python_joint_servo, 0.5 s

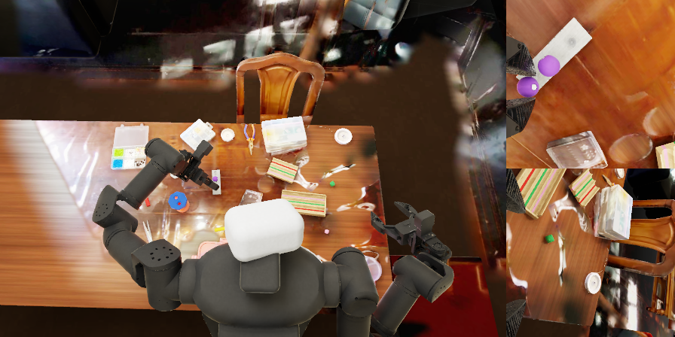R joints 32 -8 -59 -138 -3 43 77, 269 -445 232, 75 31 -58, 38 -93 -1, 92. L joints -46 49 -53 -94 63 77 -20, 392 190 56, -6 -43 -90, -61 -70 37, 24. Camera -5 8 1345, 35 1 -94, 2 -100 -1
right.servo_j([0.559, -0.143, -1.037, -2.413, -0.045, 0.749, 1.344])
right.gripper.move(0.092)
left.servo_j([-0.799, 0.852, -0.916, -1.635, 1.096, 1.346, -0.343])
left.gripper.move(0.024)

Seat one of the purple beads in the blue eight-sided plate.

left.servo_j([-0.828, 0.874, -0.874, -1.680, 1.188, 1.419, -0.285])
left.gripper.move(0.000)
